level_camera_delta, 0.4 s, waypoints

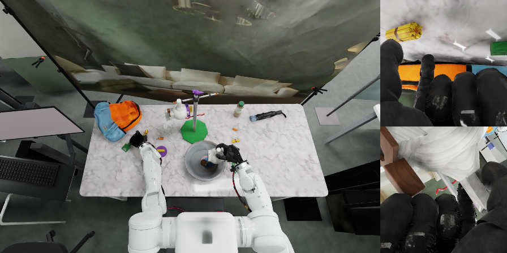R 155 1058 344, -94 32 4, -3 2 -100, 20, tips -20 -149 180, -16 -169 173, -14 -128 91, -2 -131 77, 6 -133 70. L -340 1273 537, 23 71 67, -94 -1 33, 30, tips -35 143 196, -18 173 193, -29 126 96, -17 127 82, -2 122 75. Camera 1313, 0 90 43, 100 0 0

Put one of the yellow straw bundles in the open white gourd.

R500500500500500500480t500499500i500500500 L506530511499498500499t500500500i500500500
